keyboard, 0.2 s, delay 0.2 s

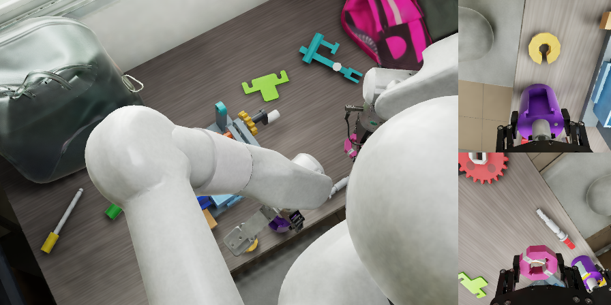R 259 1072 378, 0 100 -2, -9 -2 -100, 49. L 110 1164 259, 0 100 0, -68 0 73, 60. Camera 1220, 0 95 32, 100 0 0

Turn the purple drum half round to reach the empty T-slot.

R> x43 L> x36
